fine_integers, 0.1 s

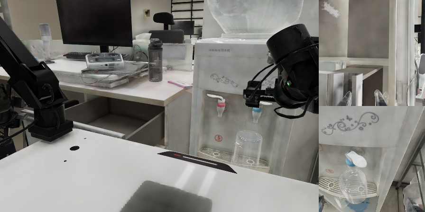R 249 -164 72, 87 9 -48, 11 -99 1, 87. L 120 588 -20, 88 39 -25, 28 -1 96, 23. Camera -304 -110 230, 86 40 -33, 42 -91 0
24902,-16417,7169,-26566,-1455,-15768,8741,12016,58835,-1960,12499,16881,14139,2312

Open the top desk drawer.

24886,-16389,7144,-26567,-1462,-15758,8748,12103,58622,-2288,12453,17036,13972,2230
